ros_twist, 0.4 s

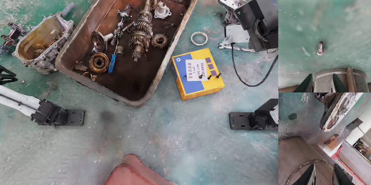R 284 -347 218, 70 -44 -57, 70 25 67, 22. L 166 630 56, 22 -41 -89, 87 49 -1, 23. Camera -114 6 705, 31 8 -95, 3 -100 -8

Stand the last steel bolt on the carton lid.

right_twist: {linear: {x: 0.000, y: 0.000, z: 0.000}, angular: {x: 0.00, y: 0.00, z: 0.00}}
right_gripper: {position: 0.022}
left_twist: {linear: {x: -0.009, y: 0.009, z: -0.046}, angular: {x: 0.00, y: 0.00, z: -0.01}}
left_gripper: {position: 0.022}
